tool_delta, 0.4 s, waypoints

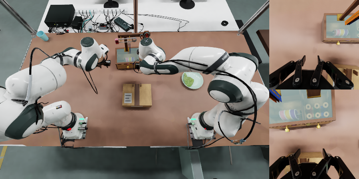R 70 880 523, 3 100 5, 100 -3 -2, 88. L -260 822 526, -2 98 20, 100 0 6, 51. Camera 1027, -1 93 37, 100 1 0

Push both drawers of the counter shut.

R508559481503507494500 L500501501500500500499
